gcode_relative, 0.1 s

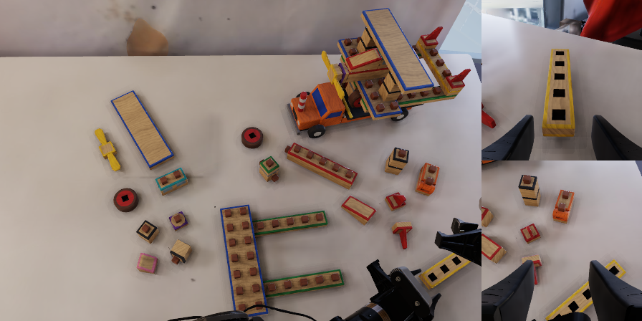R 237 -342 188, 67 -10 -73, -15 -99 0, 44. L 169 -298 52, 46 -82 -34, -87 -49 0, 47. Camera 10 47 845, 48 0 -88, -1 -100 0

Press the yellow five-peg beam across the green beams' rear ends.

T1 G91 G1 X0.0 Y0.0 Z0.0 A0.0 B0.0 C0.0 S45.8
T2 G91 G1 X0.6 Y0.1 Z-0.1 A0.0 B0.0 C0.0 S46.5
